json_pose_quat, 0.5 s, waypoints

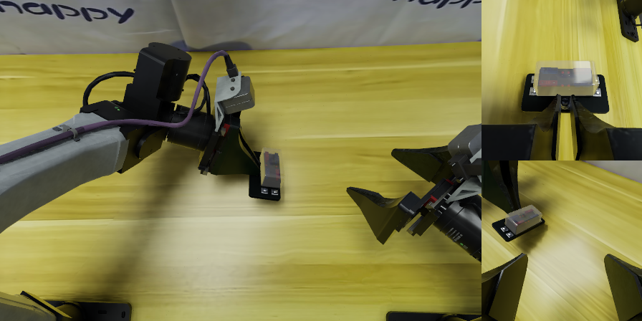R 234 -159 147, 70 65 -31, 64 -76 -15, 87. L 261 11 69, -17 -93 -32, -86 -2 52, 10. Camera 138 16 605, 23 3 -97, 3 -100 -2
{"right": {"position": [0.234, -0.159, 0.147], "rotation": [0.257, -0.774, -0.236, -0.529], "gripper": 0.087}, "left": {"position": [0.261, 0.011, 0.069], "rotation": [0.536, 0.676, -0.451, 0.230], "gripper": 0.010}}

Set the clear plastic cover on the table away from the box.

{"right": {"position": [0.234, -0.107, 0.117], "rotation": [0.302, -0.724, -0.427, -0.450]}, "left": {"position": [0.260, 0.011, 0.052], "rotation": [0.485, 0.510, -0.596, 0.387], "gripper": 0.000}}
